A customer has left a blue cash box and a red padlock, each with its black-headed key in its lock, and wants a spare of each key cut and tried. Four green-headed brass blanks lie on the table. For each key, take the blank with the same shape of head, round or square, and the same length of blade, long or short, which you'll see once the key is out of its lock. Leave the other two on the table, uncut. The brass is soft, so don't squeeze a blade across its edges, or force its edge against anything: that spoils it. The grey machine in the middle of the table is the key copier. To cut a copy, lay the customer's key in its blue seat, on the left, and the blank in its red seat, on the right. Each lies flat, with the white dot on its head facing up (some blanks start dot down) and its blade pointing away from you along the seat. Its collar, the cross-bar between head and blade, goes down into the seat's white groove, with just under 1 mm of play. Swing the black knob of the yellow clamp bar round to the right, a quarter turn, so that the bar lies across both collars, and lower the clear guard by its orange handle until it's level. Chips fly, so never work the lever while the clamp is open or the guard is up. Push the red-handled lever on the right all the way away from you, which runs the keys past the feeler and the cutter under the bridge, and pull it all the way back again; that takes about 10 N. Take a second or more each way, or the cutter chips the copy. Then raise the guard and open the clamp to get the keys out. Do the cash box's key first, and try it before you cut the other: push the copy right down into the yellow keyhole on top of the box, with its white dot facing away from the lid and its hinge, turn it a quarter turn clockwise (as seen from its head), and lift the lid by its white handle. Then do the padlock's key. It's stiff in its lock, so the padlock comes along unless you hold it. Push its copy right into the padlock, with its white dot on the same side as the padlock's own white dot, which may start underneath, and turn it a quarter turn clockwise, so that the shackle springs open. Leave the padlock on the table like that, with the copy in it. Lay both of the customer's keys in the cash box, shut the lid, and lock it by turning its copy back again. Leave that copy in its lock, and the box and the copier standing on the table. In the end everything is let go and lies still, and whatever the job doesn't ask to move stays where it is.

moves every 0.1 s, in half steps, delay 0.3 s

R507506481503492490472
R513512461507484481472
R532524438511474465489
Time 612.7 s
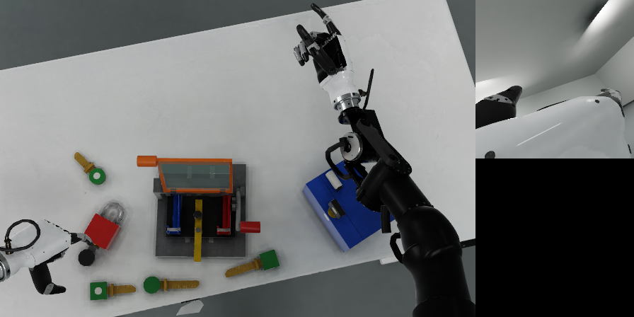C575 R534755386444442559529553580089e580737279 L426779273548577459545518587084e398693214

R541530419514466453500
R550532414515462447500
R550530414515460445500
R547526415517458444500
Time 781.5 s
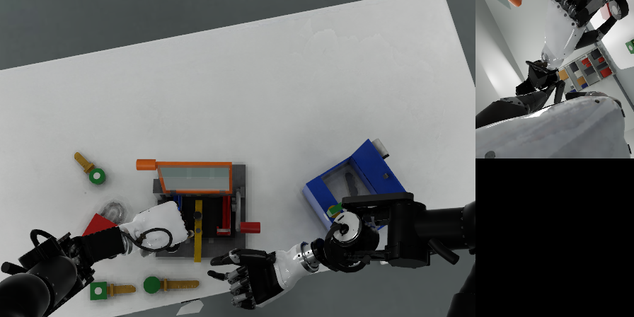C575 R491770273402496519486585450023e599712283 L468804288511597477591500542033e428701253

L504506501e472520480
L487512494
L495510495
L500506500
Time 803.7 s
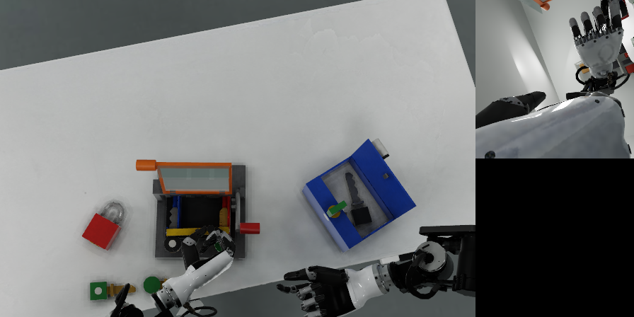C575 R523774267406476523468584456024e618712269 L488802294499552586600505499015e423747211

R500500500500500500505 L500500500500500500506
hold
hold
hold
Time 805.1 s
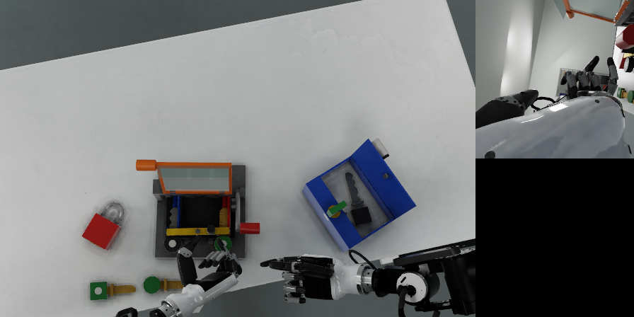C575 R516778274406473518476595519047e617716269 L486791287492530595586551491035e413738209

R497514506565504480500e501550474 L426460541539518557500
R498518512565504478500e502552468 L430462541539516557500
R509526525562506476500 L434462544541514558500
R508528531564504474500 L434462546543514558500
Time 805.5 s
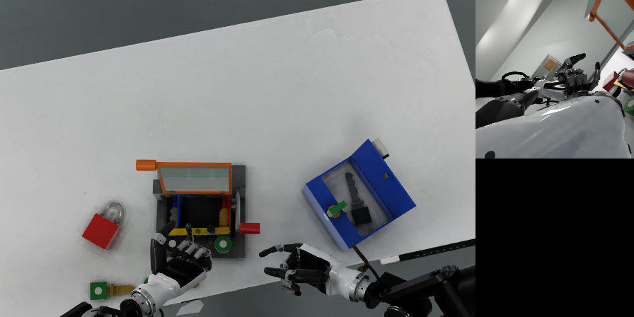C575 R515779276403478508488575565047e615723269 L472783294501501600555583499035e406727212

R510530544564502472500 L447462554536512549500
R517538553562502470500 L458464563529508540500
R530560564559508465500e516568393 L482470558517504522500
R527574568557510465500e490564420 L504480549505500505500
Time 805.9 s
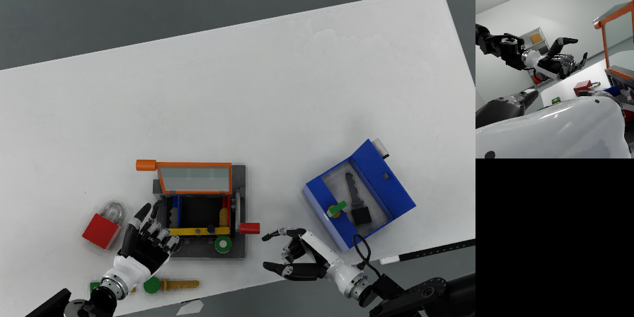C575 R515782281400492502499538593047e615733263 L460776302518476595518596521035e403721214

R506566543529506480500e474554454 L513488528
R486550518505504495500 L507494509
R485524504
R494506499
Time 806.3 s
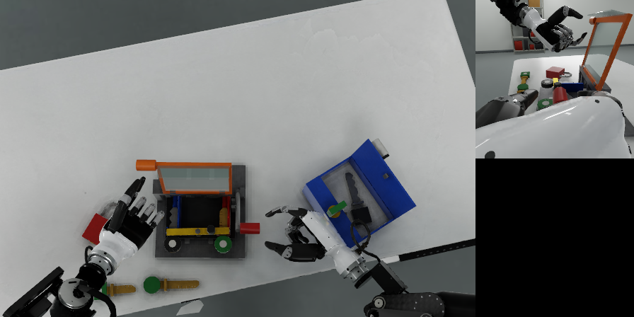C575 R517791292401510504504499600047e616744248 L456772312524469592506595530036e404719219

hold
hold
hold
hold
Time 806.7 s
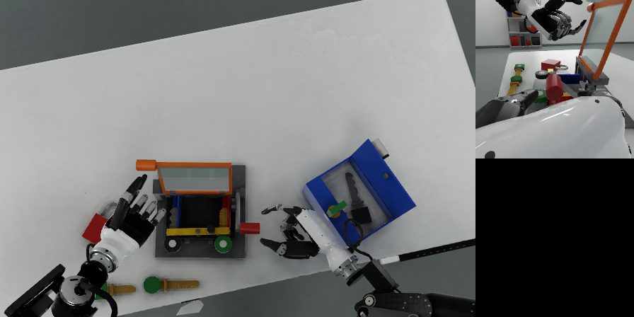C575 R516796294401511505505498600047e612748246 L457771312524469592506595531036e404719220

R490502501 L505496511500500500508
R478504499 L507494521500502502508
R472502498 L509490525502502500505
R472502498e483522478 L507490525
R478502501e486522470 L508494519
R484506498 L506494517
R490504497 L503496508
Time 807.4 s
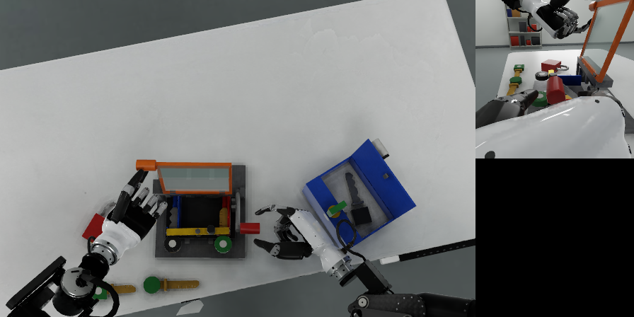C575 R512796294401511505505497600047e610750246 L458770316525469592506595531040e405719222

L501498504
hold
hold
hold
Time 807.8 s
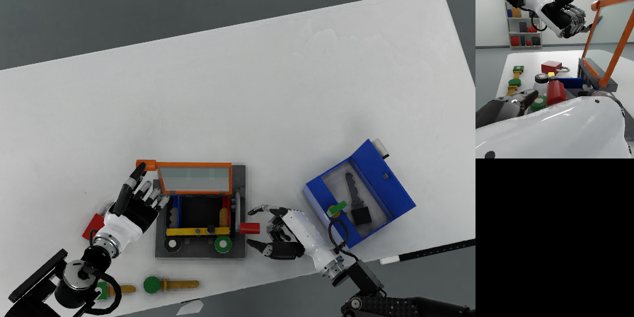C575 R509796294401511505505498600047e608753243 L459769319525469592506595531040e406720223

hold
L500500500500500502460
L500500500500500502460
L500500500500500500484
L500500500500500500486
L500500500500500500486
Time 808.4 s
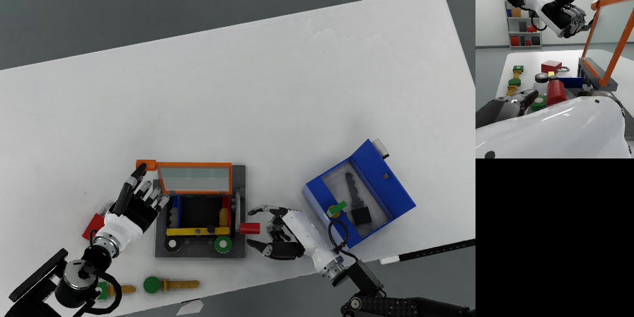C575 R509797294401511505505498600047e608753243 L459769319525469592506595531020e406720223

L500500500500500500486
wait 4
L499498490
L498496482
L500496470
L499496462
L498500451
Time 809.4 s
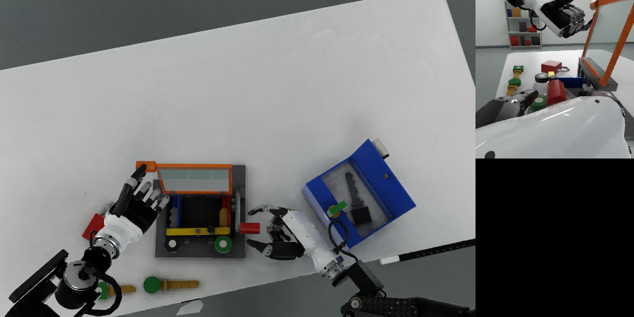C575 R509797294401511505505498600047e608753243 L459769318525469592506595530019e406719223

L499504443498500500490
L500512439
L500516439
L500524441
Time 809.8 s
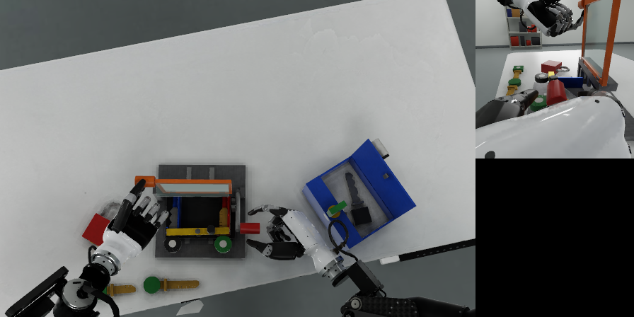C575 R509797294401511505505498600047e608753243 L459769310524469592505595530019e403718218

L499528443496500499490
L499536447
L500540450
L500546454
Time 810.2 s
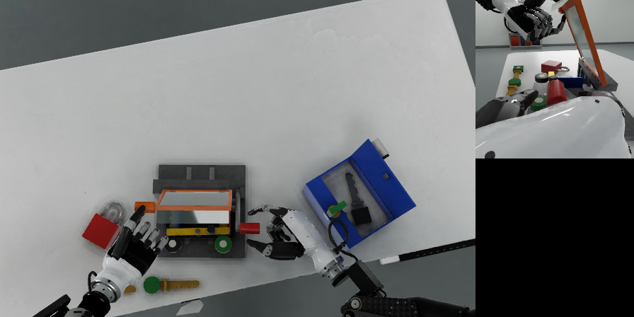C575 R509797294401511505505498600047e608753243 L459772298524470592505595530019e401718212

L499550458
L501556464
L502560468496500499490
L501560476
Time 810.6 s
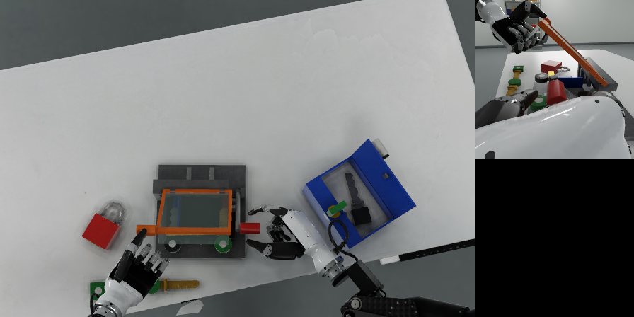C575 R509797294401511505505498600048e608753243 L459780289525470592505595529019e402720208

L502556484
L501546490
L503536494
L502518498
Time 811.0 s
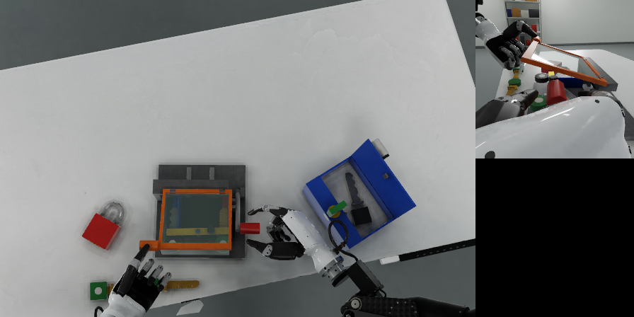C575 R509797294401511505505498600048e608753243 L459791284525471593506596528019e404726207

L502506498
hold
hold
L502504500
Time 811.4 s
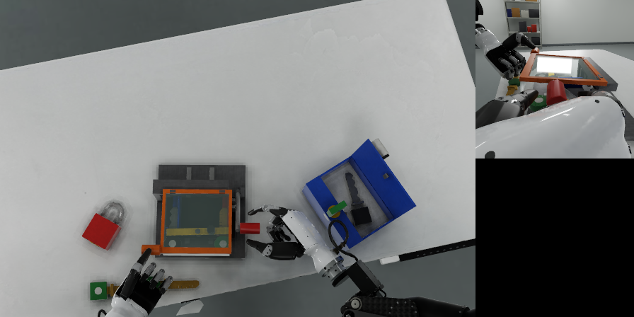C575 R509797294401511505505498600048e608753243 L459796283524472593506596528019e406730207

L502506500498500500490
L502506500
L502506498
L502506498
L502506500
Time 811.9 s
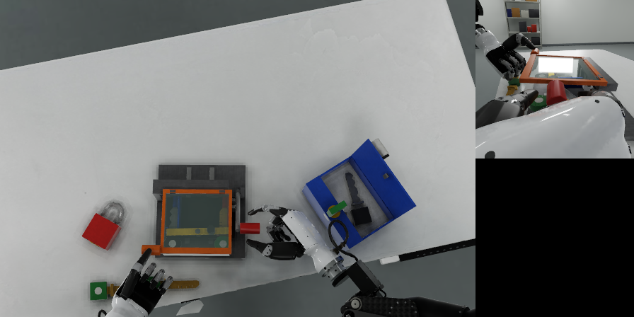C575 R509797294401511505505498600048e608753243 L459797283524472593506596527020e406730207

L502508500
L502508500
L500500500
hold
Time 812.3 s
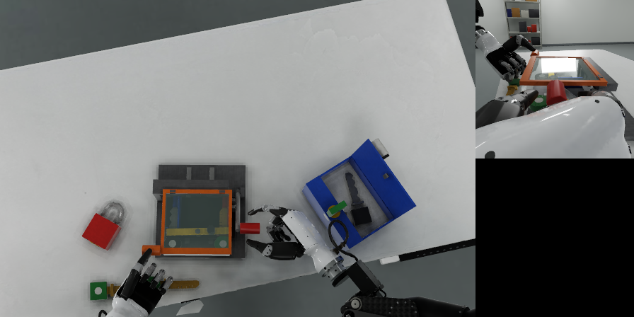C575 R509797294401511505505498600048e608753243 L459798283524473593506596527020e407730207

L498500498
hold
hold
R500500500500500500460
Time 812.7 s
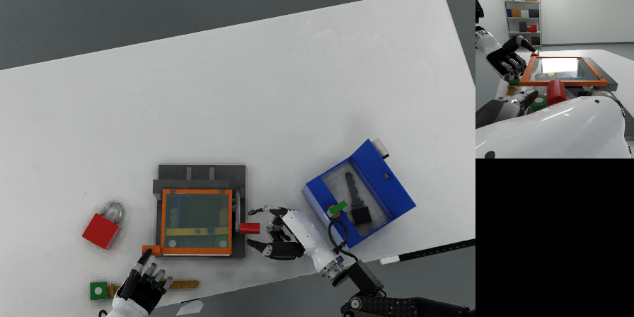C575 R509797294401511505505498600048e608753243 L459798283524472593506596527020e407731207

R500500500500500500460
R500500500500500500474
R500502498500500500483
R500502498500500500483
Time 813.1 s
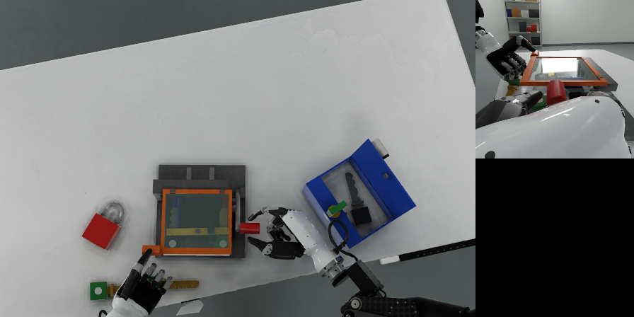C575 R509797294401511506505498600026e608753243 L459798283524472593506596527020e407731207

R500500500498500500483
hold
hold
hold
